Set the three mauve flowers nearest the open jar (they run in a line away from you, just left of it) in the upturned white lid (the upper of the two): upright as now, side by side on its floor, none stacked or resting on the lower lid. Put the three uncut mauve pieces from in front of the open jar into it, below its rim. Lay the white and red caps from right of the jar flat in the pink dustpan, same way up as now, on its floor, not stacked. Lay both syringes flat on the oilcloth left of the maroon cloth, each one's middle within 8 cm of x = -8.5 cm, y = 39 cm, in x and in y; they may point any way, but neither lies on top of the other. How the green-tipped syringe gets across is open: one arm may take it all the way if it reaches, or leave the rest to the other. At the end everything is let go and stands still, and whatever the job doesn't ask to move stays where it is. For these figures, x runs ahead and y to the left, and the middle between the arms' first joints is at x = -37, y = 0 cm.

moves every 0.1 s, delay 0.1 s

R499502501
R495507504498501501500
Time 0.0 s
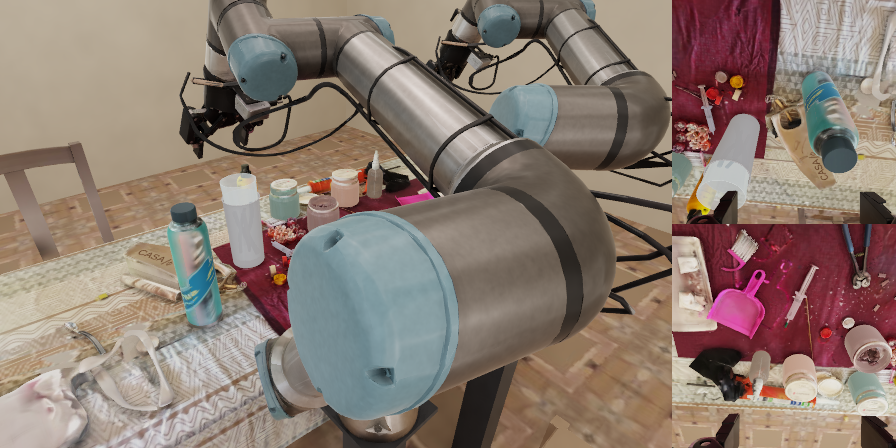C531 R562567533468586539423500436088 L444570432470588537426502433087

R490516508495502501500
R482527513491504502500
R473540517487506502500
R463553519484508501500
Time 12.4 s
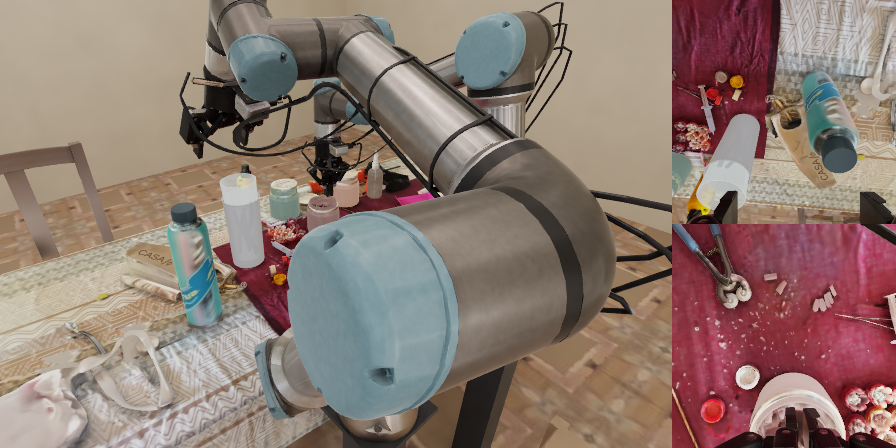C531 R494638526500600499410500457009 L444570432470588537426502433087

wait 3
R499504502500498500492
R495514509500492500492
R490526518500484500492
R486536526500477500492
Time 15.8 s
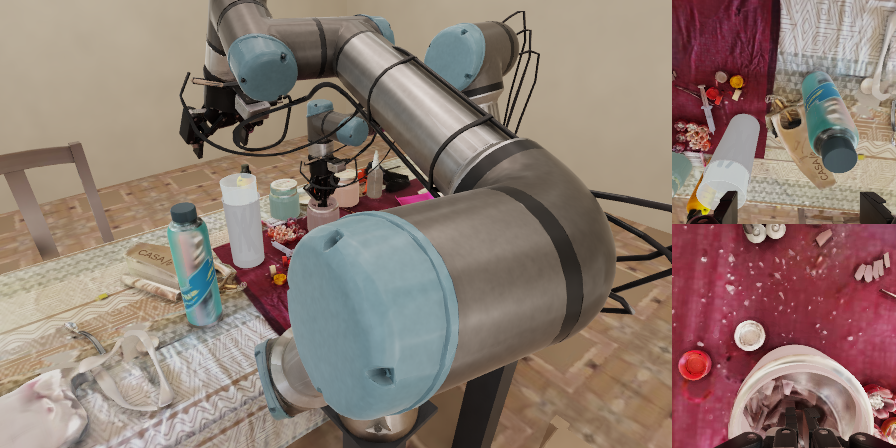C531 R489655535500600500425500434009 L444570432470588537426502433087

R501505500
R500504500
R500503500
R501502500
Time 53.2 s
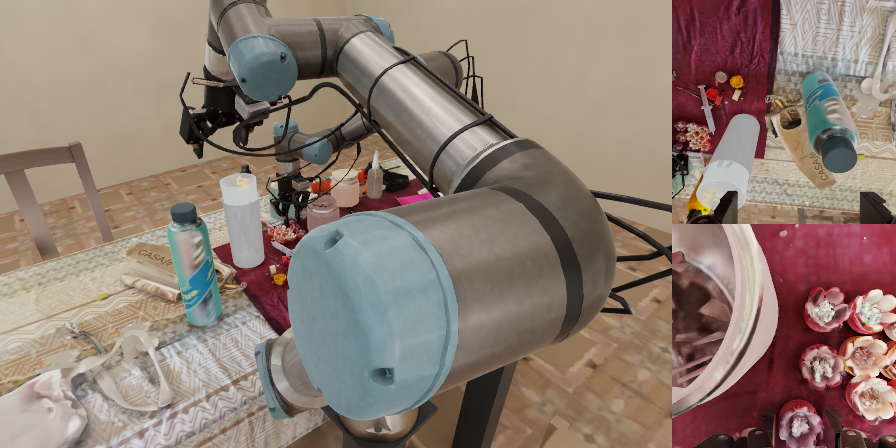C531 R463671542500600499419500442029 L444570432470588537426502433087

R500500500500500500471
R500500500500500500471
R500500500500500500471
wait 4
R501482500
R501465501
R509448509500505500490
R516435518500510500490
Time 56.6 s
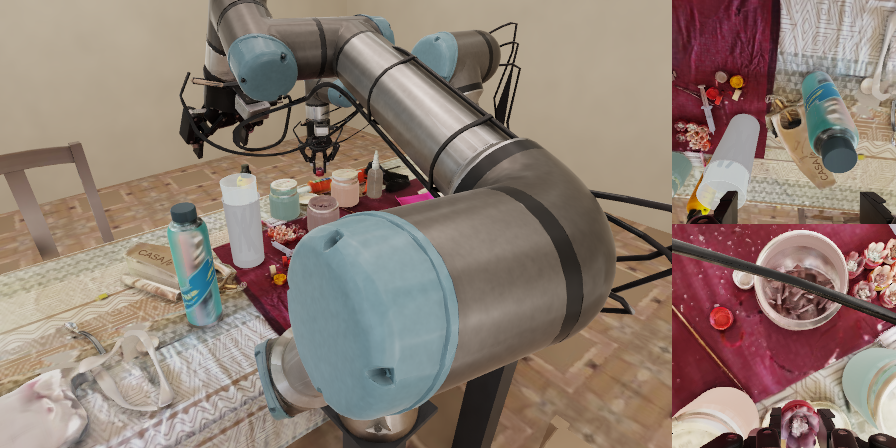C531 R486637566500600500401500485029 L444570432470588537426502433087

R459576558500512500490
R456589563500514500490
R462582554500512500490
R474562539500509500490
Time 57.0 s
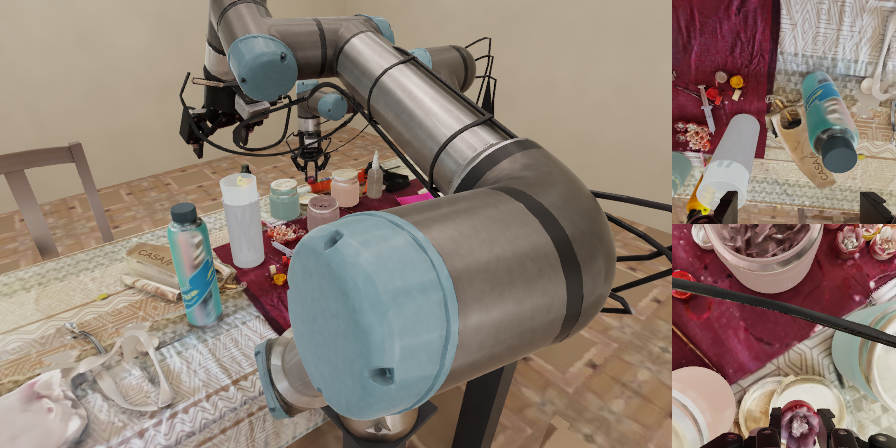C531 R476654579500600500400500495029 L444570432470588537426502433087

R485540523500506500490
R492523512500503500490
R497512506
R499507503
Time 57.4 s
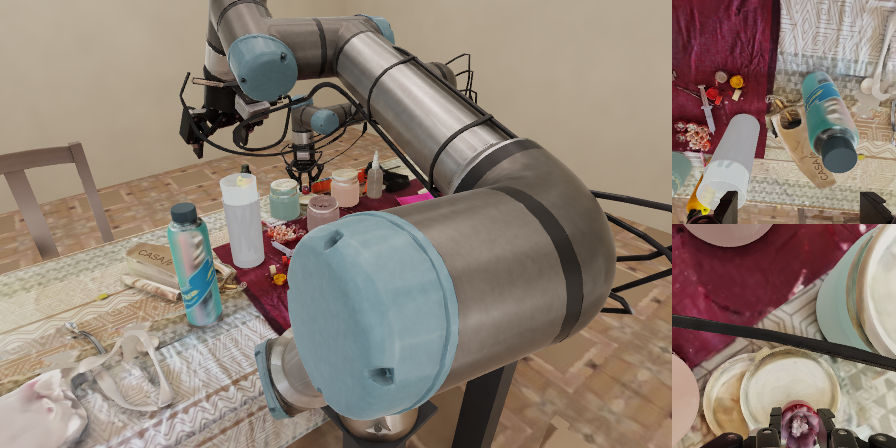C531 R473663585500600500400500499029 L444570432470588537426502433087

R500504502
R500503501
hold
hold
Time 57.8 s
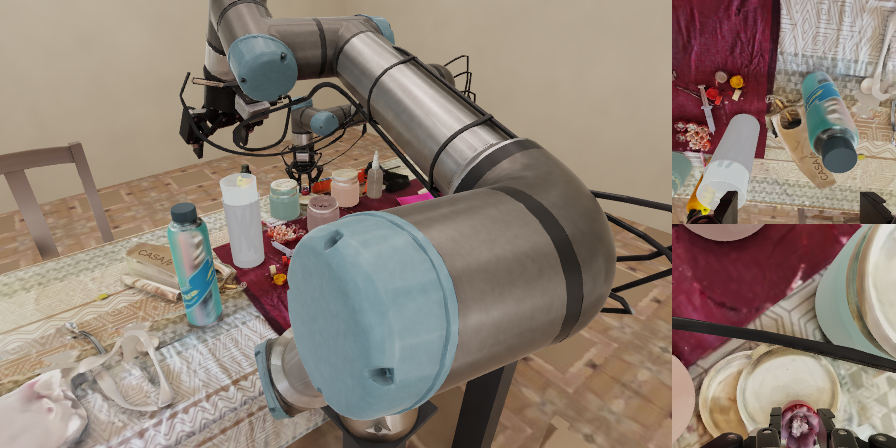C531 R472664585500600500400500499029 L444570432470588537426502433087

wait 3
R500500500
R500501500
R500502500
R500503501
R500504501
R500505501
R500505500
R500504500
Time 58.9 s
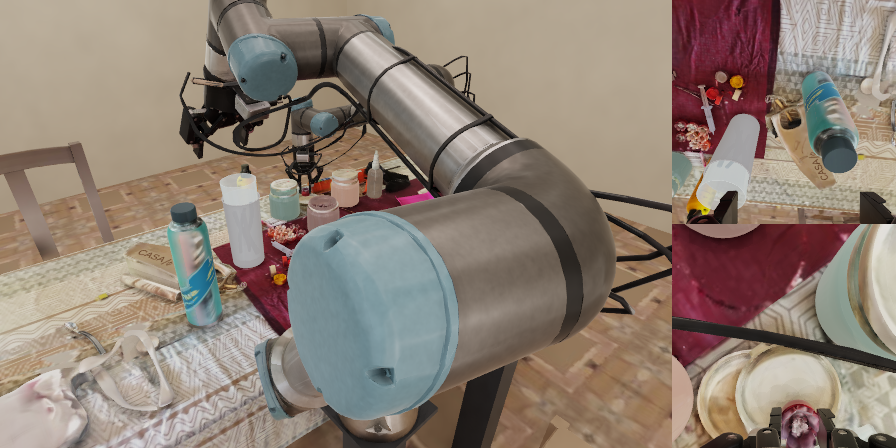C531 R472665586500600500400500499029 L444570432470588537426502433087

R500505500
R500505500
R501506500
R501506500
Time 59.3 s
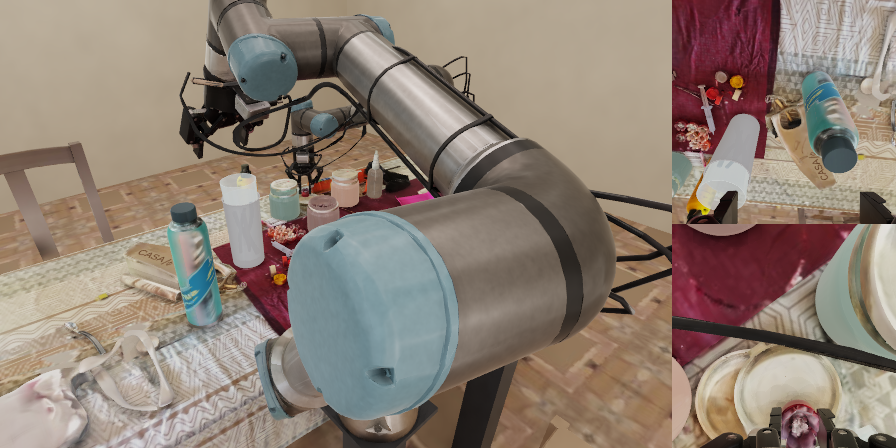C531 R472666586500600500400500499029 L444570432470588537426502433087

R501506500
R500505500
R500505500
R500505499
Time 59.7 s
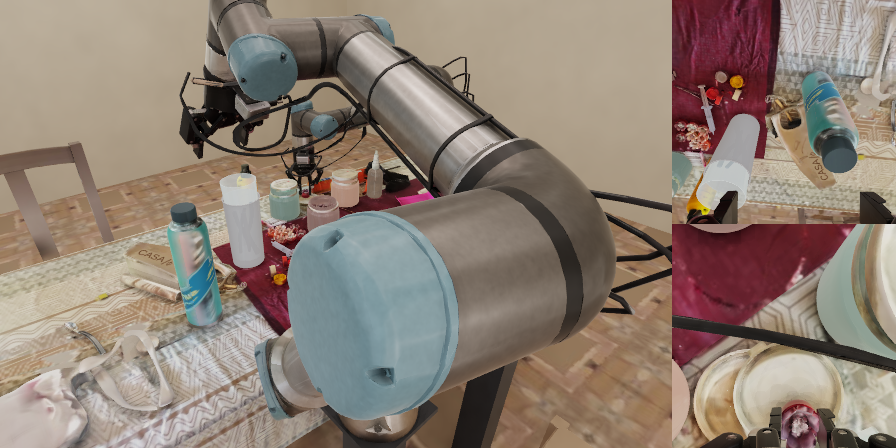C531 R472667586500600500400500499029 L444570432470588537426502433087

R500505499
R500505499
R500505499
R500504499
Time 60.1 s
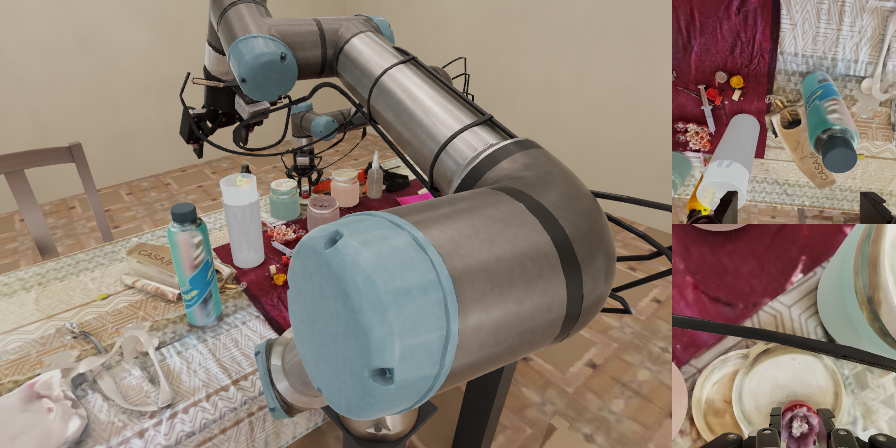C531 R472667586500600500400500499029 L444570432470588537426502433087

R500503499
R500502499
hold
hold
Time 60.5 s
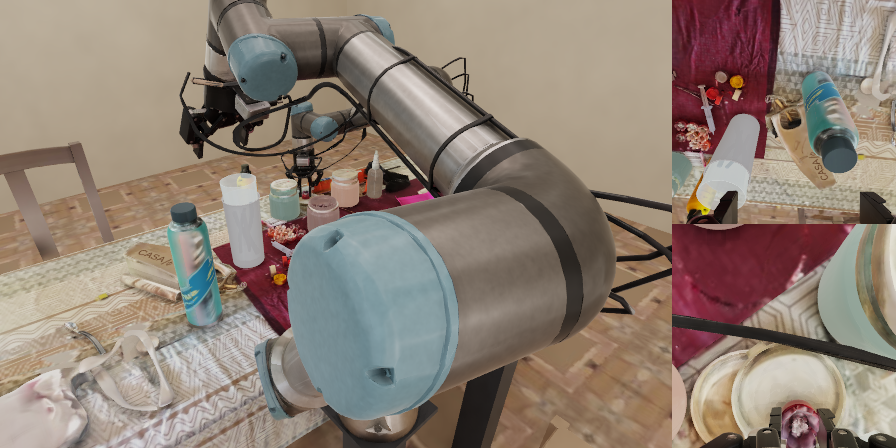C531 R472668586500600500400500499029 L444570432470588537426502433087

hold
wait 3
R500500500500500500514
R500500500500500500507
R500500500500500500507
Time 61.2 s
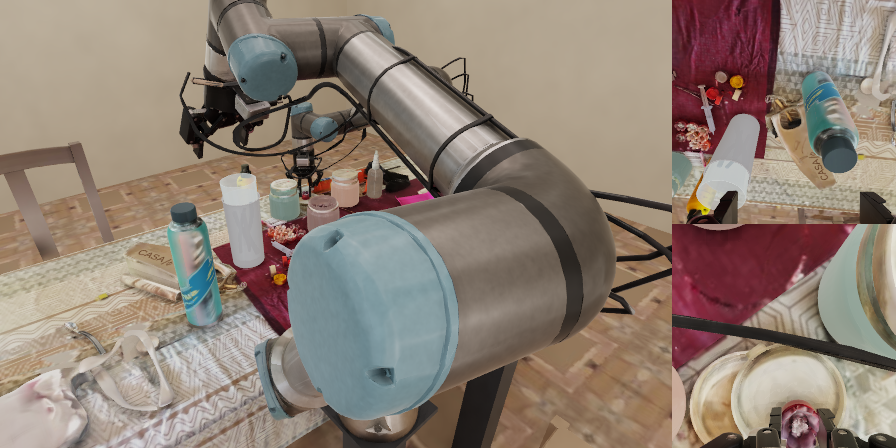C531 R472668586500600500400500499029 L444570432470588537426502433087

R500500500500500500507
R500500500500500500505
hold
hold
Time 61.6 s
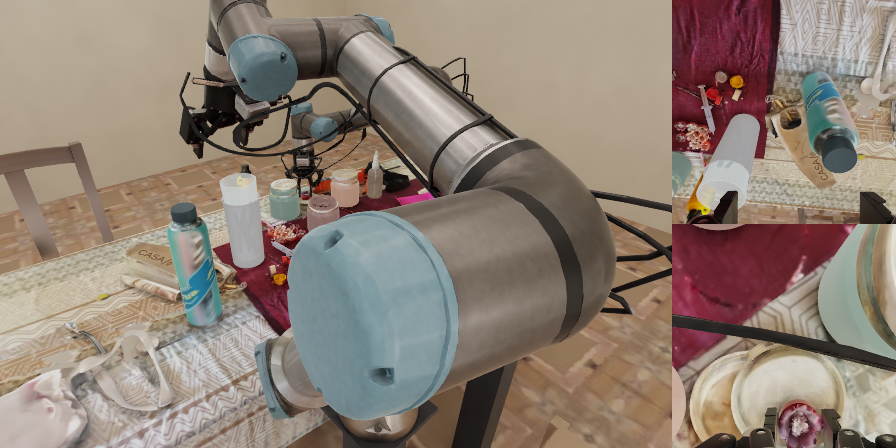C531 R472668586500600500400500499036 L444570432470588537426502433087

R500500501
R500500500
R500500500
R500499500
R500499500
R500499500
R500483500
R500466500
R499445498
R497428496
R490425484499494499500
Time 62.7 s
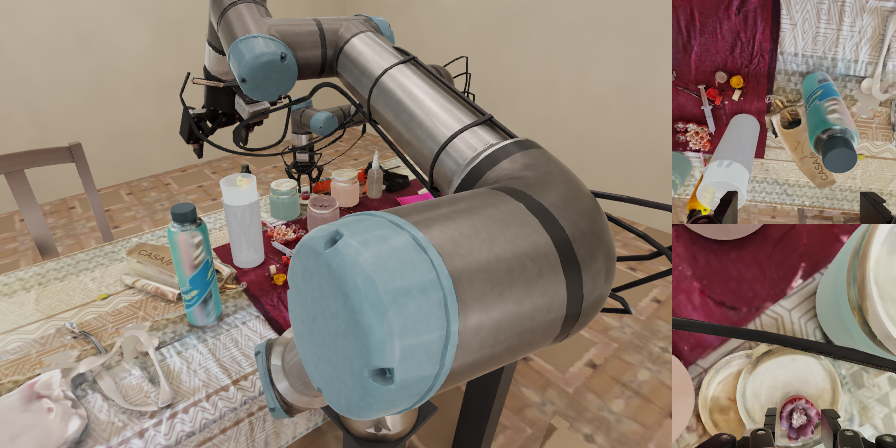C531 R472662585500600499400500499036 L444570432470588537426502433087

R484426473498487498500
R475432459496480497500
R469438449496475496500
R465443442495473496500
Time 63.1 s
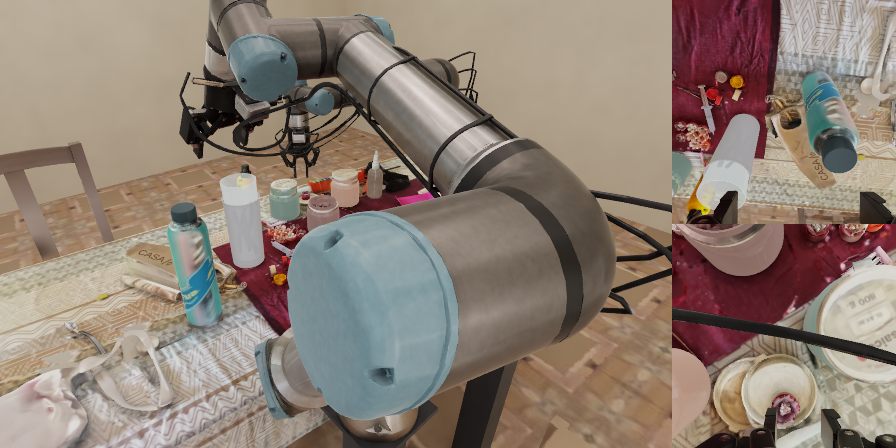C531 R468644578503600497401502488036 L444570432470588537426502433087

R463445437495471495500
R472459451496478496500
R474462454496479497500
R475466457497480497500
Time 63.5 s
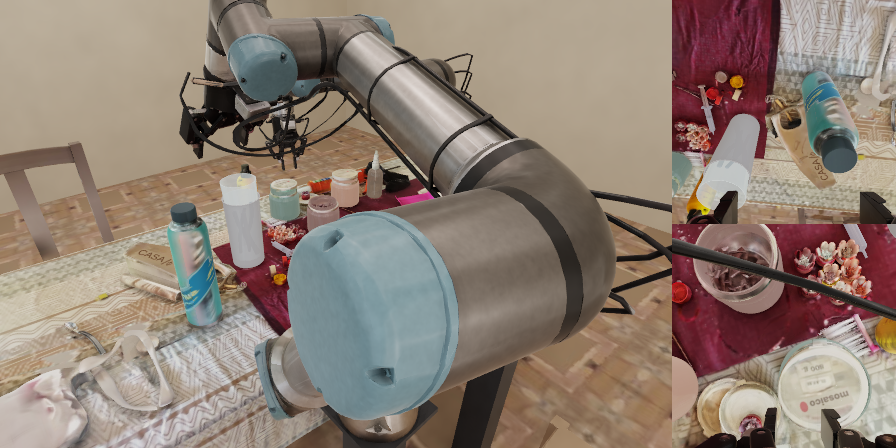C531 R460633566507600494405504469036 L444570432470588537426502433087

R481476467497485497500
R487483477498490498500
R492491487499494499500
R496495493
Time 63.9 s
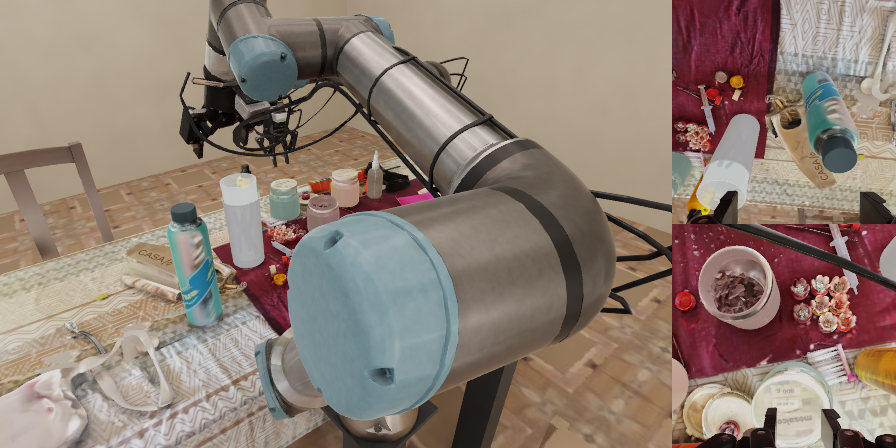C531 R456626558509599493410506457036 L444570432470588537426502433087

R498498497
hold
hold
hold
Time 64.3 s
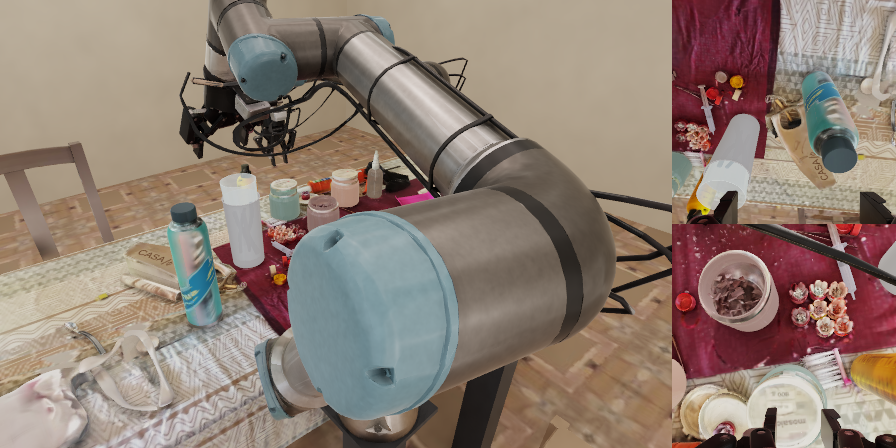C531 R455626557510599493411506455036 L444570432470588537426502433087

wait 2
R501503499500498499500
R502511493499493498500
R505523483498485497500
R508538472497475495500
R513550461495466494500
R518558451494458493500
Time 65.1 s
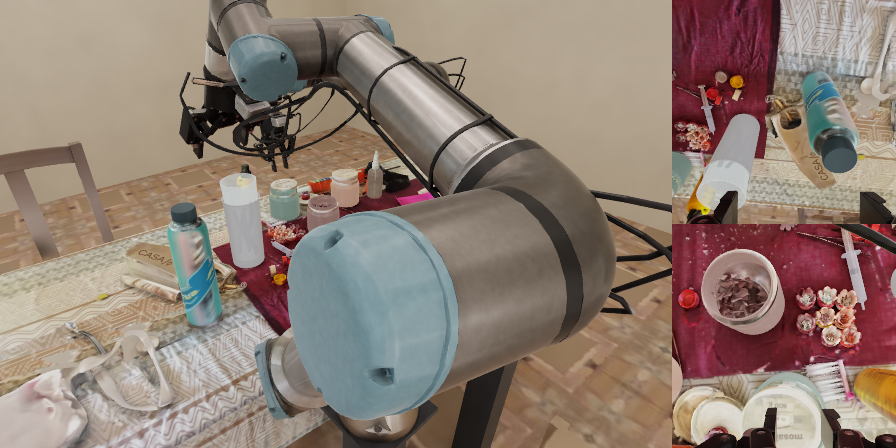C531 R456631553513599493417507445036 L444570432470588537426502433087

R524564444492452492500
R529568439491449491500
R534567437490449491500
R537563438490451491500
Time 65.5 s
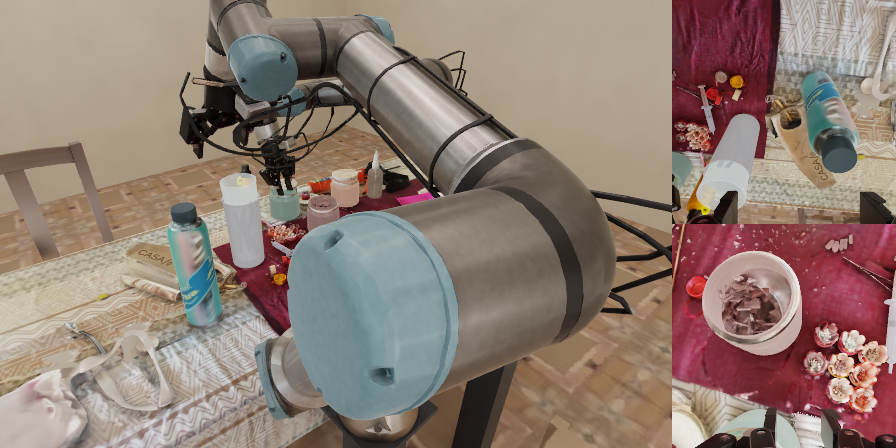C531 R461648539524597494448507415036 L444570432470588537426502433087

R537556443490455491500
R534546451491462492500
R527534463493471494500
R518521476495481496500
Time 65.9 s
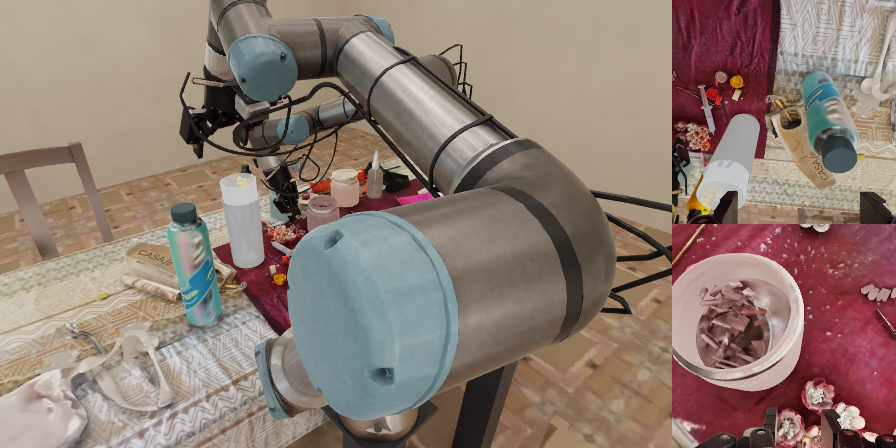C531 R470662526533594496482502402036 L444570432470588537426502433087

R511511486497489498500
R506505493499495499500
R503501497
hold
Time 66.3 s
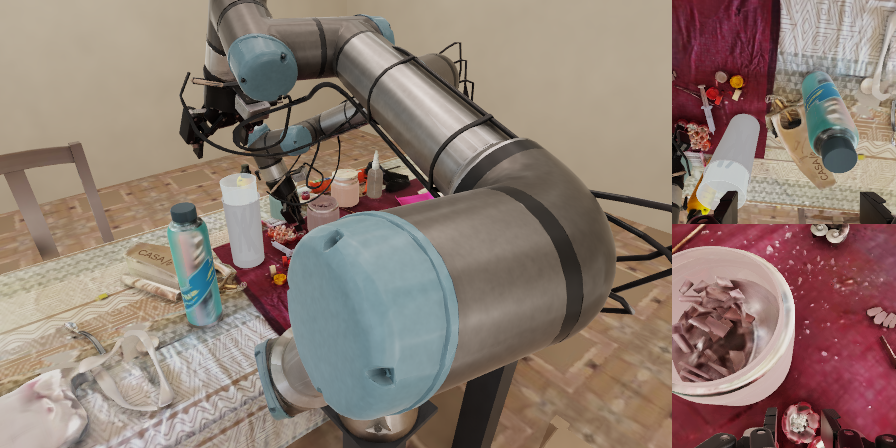C531 R472665522535594496491500400036 L444570432470588537426502433087

hold
hold
hold
hold
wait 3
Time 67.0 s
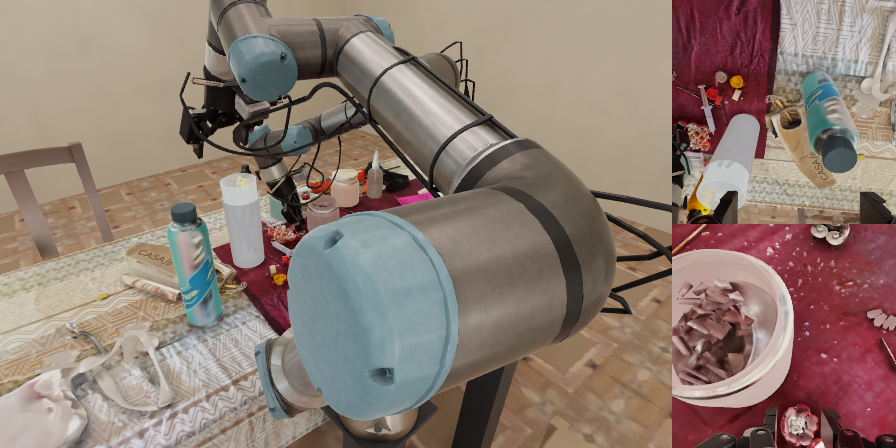C531 R472665522535594497491500400036 L444570432470588537426502433087

hold
R500501500
R501502500
R501503499
R502504499
R503504499
R503504499
R502504499
R502504500
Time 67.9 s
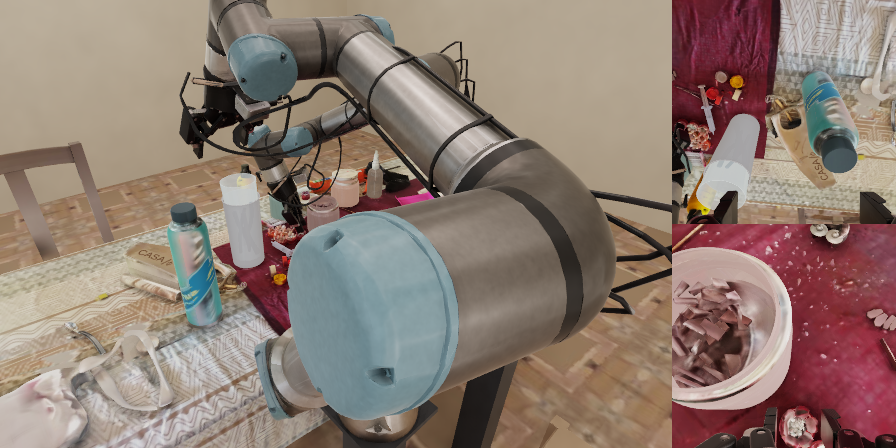C531 R473666522535594497491500400036 L444570432470588537426502433087

R501504500
R501504500
R502504500
R502504500
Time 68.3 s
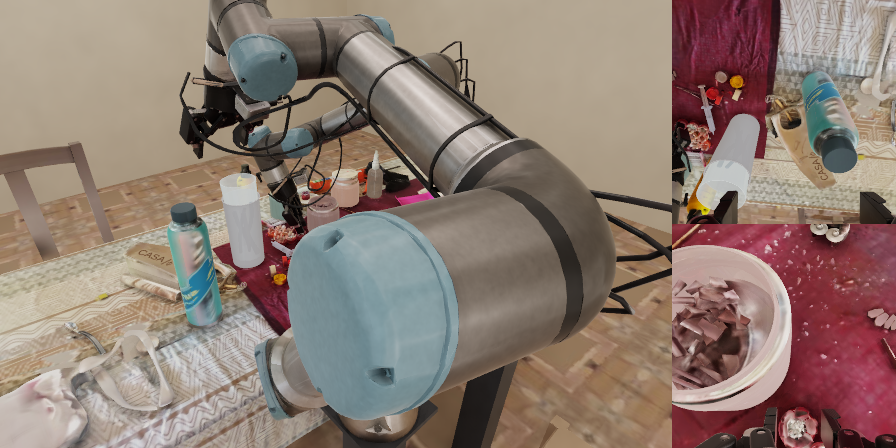C531 R473666522535594497491500400036 L444570432470588537426502433087

R502505500
R501505500
R501505500
R501506500
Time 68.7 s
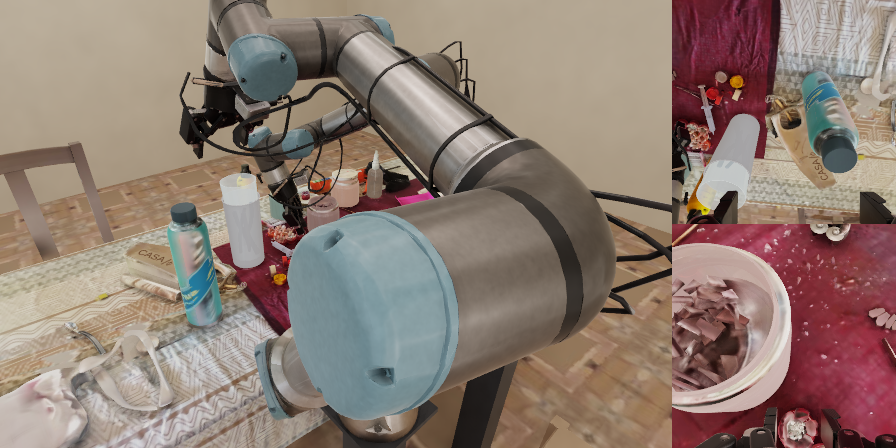C531 R473667522534594497491500400036 L444570432470588537426502433087

R501506500
R501507500
R501507500
R501507500
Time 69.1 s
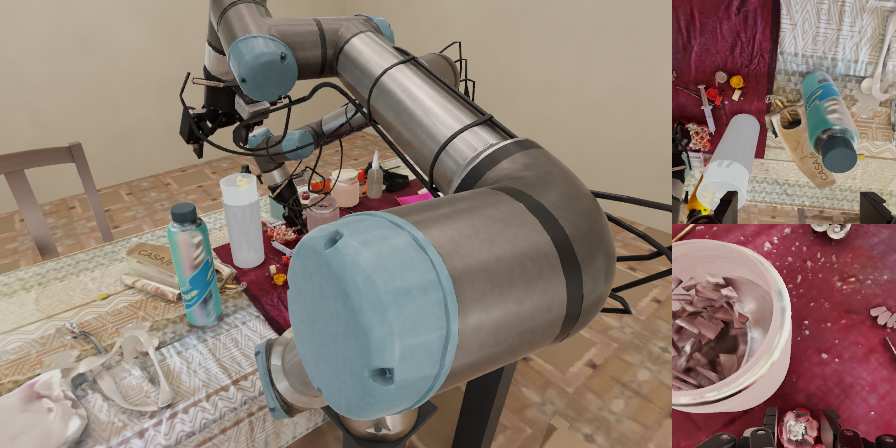C531 R473668522534594497491500400036 L444570432470588537426502433087

R501507500
R501507500
R501505500
R501504500
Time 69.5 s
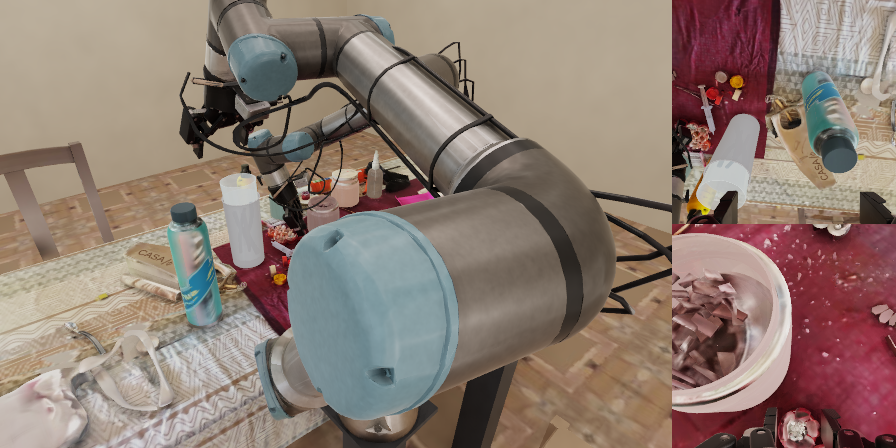C531 R473669522534594497491500400036 L444570432470588537426502433087

R501503500
R501503500
R501503500
R501502500
hold
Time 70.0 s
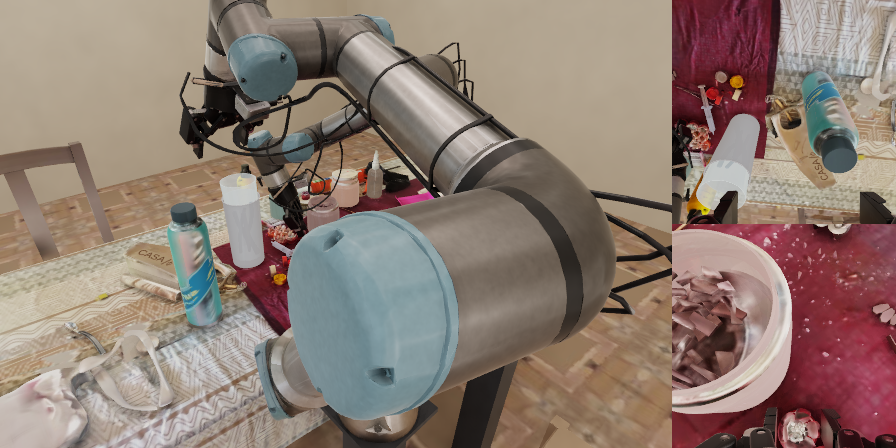C531 R473669522535594497491500400036 L444570432470588537426502433087

hold
hold
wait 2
R499500500500500501464
R499500500500500500464
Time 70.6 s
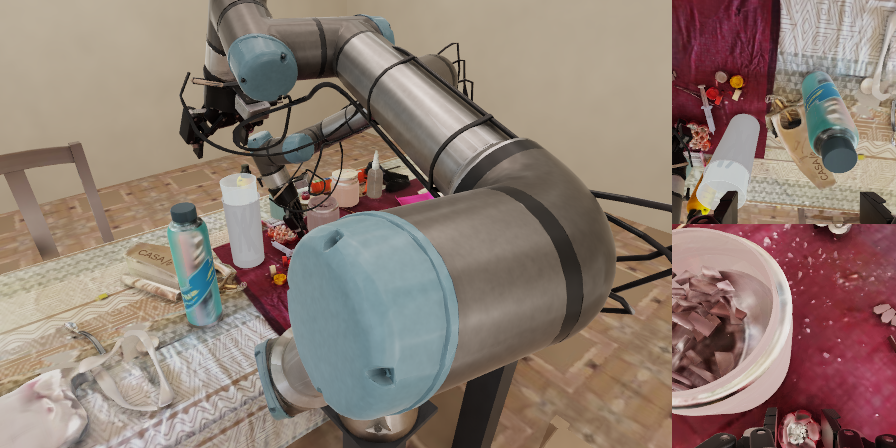C531 R474670522535594497491500400036 L444570432470588537426502433087

R499499500500500500464
R500499500
R500499500500500500472
R500499500500500500472
